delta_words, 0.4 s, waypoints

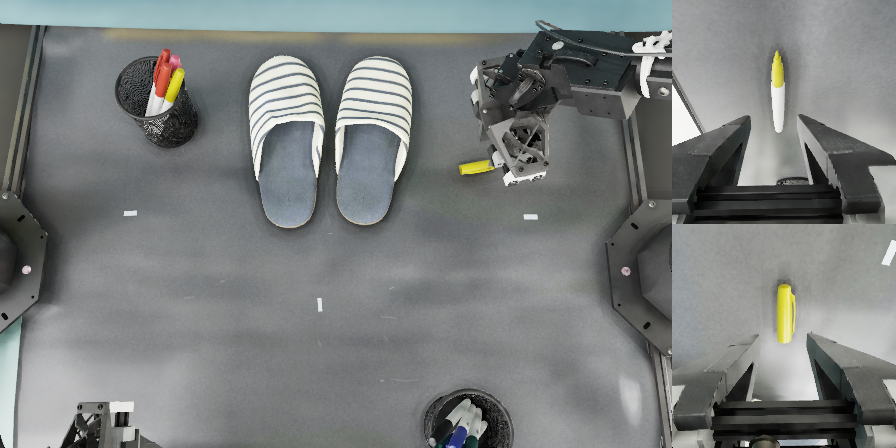R 200 721 315, 1 100 -1, 22 -1 -98, 32. L -210 722 -77, 43 90 1, -2 0 100, 31. Camera 784, -1 96 28, 100 1 0

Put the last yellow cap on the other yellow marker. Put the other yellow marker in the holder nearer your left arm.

R left 2 down 17 near 2 tipaway 0 open 1 L right 9 down 16 away 3 tipaway 0 open 1
